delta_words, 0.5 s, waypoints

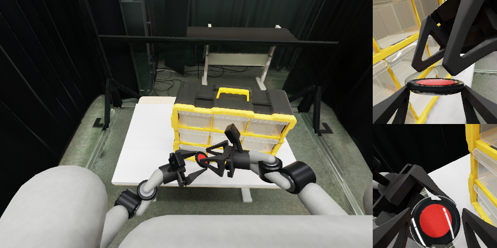R 66 495 338, -90 30 32, 40 26 88, 58. L 47 526 337, 92 1 39, 38 27 -89, 59. Camera 704, 0 72 70, 100 0 0

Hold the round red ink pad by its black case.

R left 3 up 11 away 4 tipnear 8 ccw 5 tipright 17 close 7 L right 1 up 3 near 1 tipright 1 close 5
